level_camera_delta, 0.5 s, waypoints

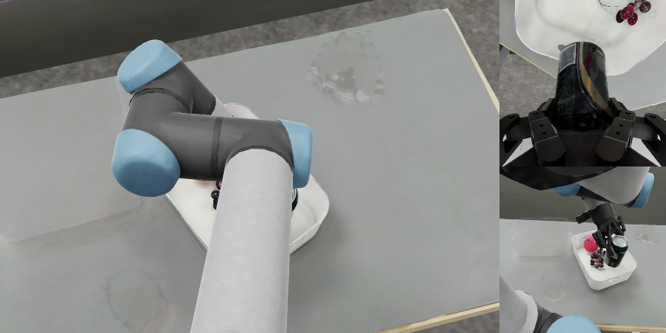R 39 853 389, 58 77 -28, 43 0 90, 62. Camera 1050, 0 89 46, 100 0 0

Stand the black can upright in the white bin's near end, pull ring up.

R492506501497500496460
